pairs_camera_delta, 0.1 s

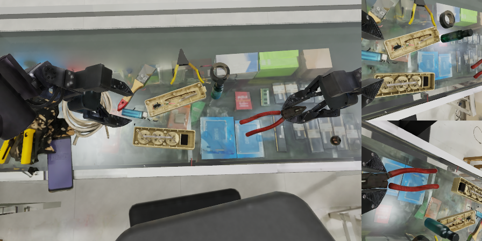R 291 -21 809, -55 34 76, -29 -93 21, 27. L -137 -33 794, 58 20 79, -4 97 -22, 65. Camera 867, 0 -22 -97

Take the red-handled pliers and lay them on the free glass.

R: position x=+20 y=+1 z=+14 rotation rx=-0.4 ry=+0.8 rz=+1.7 grip=-17 | L: position x=-9 y=+1 z=+18 rotation rx=-0.5 ry=+0.0 rz=+2.1 grip=+1
